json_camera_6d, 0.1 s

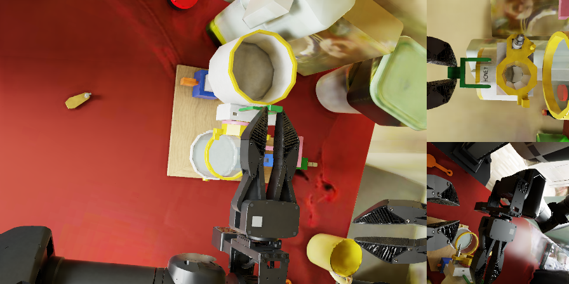R 206 122 643, -90 6 43, -14 -98 -15, 23. L 81 -35 642, 9 -100 4, -93 -10 -36, 19. Camera 868, 37 -1 -93
{"right": {"position": [0.206, 0.122, 0.643], "rotation": [-0.415, 0.200, -0.887, -0.142, -0.978, -0.154], "gripper": 0.023}, "left": {"position": [0.081, -0.035, 0.642], "rotation": [-0.366, 0.009, 0.931, -0.927, -0.097, -0.363], "gripper": 0.019}}

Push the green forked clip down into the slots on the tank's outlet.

{"right": {"position": [0.205, 0.122, 0.642], "rotation": [-0.416, 0.199, -0.887, -0.142, -0.978, -0.153], "gripper": 0.023}, "left": {"position": [0.080, -0.034, 0.642], "rotation": [-0.363, 0.000, 0.932, -0.927, -0.095, -0.362], "gripper": 0.000}}
